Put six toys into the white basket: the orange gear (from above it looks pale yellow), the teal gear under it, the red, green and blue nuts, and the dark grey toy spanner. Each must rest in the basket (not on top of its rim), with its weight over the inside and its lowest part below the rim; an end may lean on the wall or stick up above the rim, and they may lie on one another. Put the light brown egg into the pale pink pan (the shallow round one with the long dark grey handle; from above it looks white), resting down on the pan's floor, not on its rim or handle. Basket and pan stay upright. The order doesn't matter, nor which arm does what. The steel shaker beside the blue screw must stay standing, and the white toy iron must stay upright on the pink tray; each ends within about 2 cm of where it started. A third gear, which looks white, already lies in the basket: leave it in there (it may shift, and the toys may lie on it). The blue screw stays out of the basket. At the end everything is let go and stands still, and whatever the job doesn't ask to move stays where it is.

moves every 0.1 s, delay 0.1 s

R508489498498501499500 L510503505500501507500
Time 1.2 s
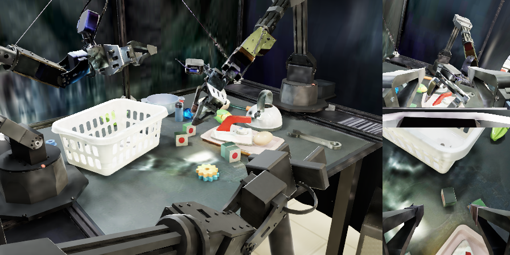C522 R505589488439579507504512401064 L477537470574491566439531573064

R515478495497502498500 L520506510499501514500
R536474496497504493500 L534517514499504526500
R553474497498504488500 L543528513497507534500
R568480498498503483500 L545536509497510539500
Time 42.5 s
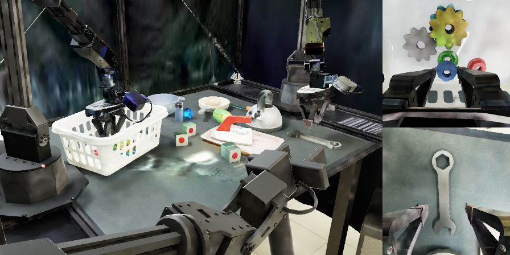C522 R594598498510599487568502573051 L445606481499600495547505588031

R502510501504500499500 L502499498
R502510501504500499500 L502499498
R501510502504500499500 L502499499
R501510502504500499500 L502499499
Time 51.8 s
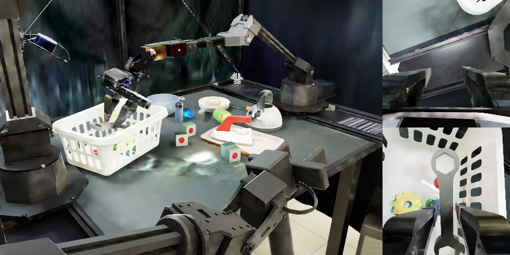C522 R447593482454584470585531458022 L392567464496600502466497594046

R498518502 L499503500
R498514502 L499503500
R499514503 L499503500
R499513503 L499503500
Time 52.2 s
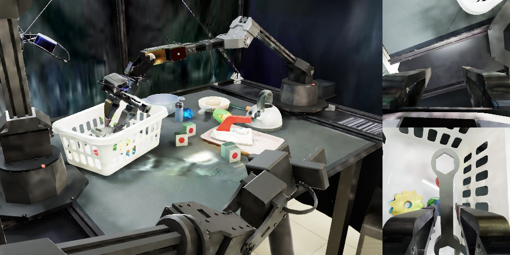C522 R447595482455584469585531458022 L392567464496600502466497594046

R499514503 L499503500
R499514503 L499503500
R499513503 L499503500
R499513503 L499503500
R499510503 L499503500
R499509503 L499502499
R499509503
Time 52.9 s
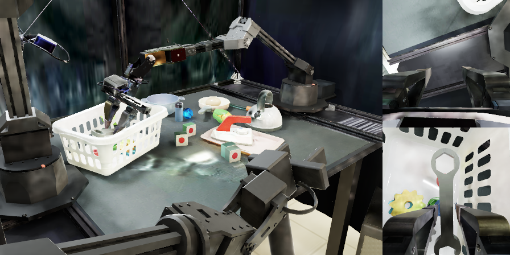C522 R447597482455584469586531458022 L392568464496600502465497594046

R499509503
R499509503
R499509503
R499506503
R499503501
hold
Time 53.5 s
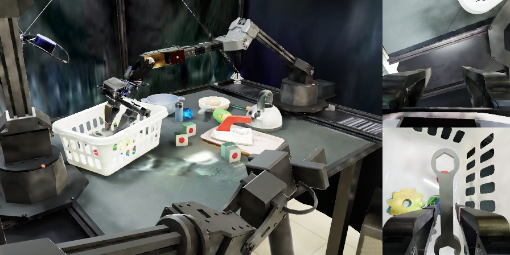C522 R447599483456584470586529458022 L392568464496600501465497594046

hold
R499498500
R499498500
R499498500
R499498500
R499498500
R499498500
R500498499
R500497499500500500517
R500498499500500500517
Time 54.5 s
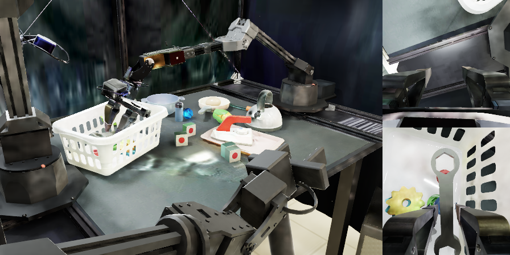C522 R447599483456585470586529457023 L392568464496600501465497594046

R500496499500500500514
R500497500
R501485499499500501500
R502472500499500503500
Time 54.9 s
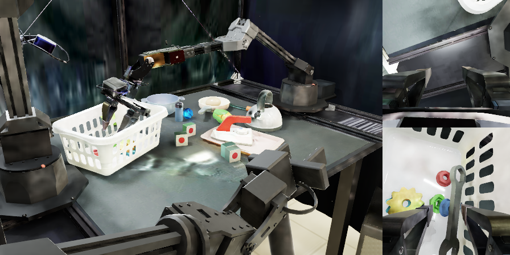C522 R447598483456585470586529457037 L392568464496600501465498594046

R505453504498500504500
R508438506498500504500
R516434510
R523437515
